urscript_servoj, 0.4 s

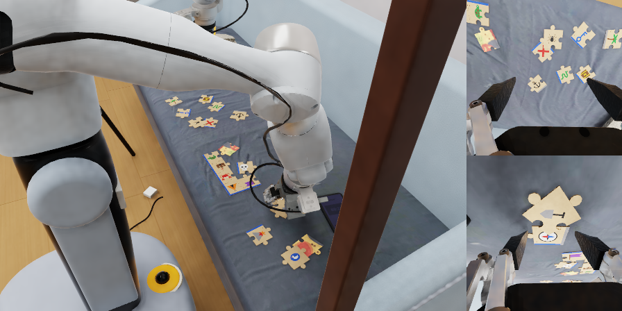R joints 10 75 -112 54 -104 -1 21, 499 -29 14, 9 47 -88, -98 18 0, 67. L joints -46 -52 138 -75 27 -35 7, 464 435 181, 0 0 -100, -19 98 0, 97. Camera 81 -682 823, 30 70 -64, 92 -40 -1
servoj([0.1716, 1.3173, -1.9480, 0.9488, -1.8193, -0.0089, 0.3625]) # right
rq_move(79) # right
servoj([-0.7986, -0.9067, 2.4035, -1.3137, 0.4730, -0.6065, 0.1264]) # left
rq_move(0) # left

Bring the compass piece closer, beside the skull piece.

servoj([0.1540, 1.3084, -1.9237, 0.9381, -1.8349, -0.0062, 0.3628]) # right
rq_move(82) # right
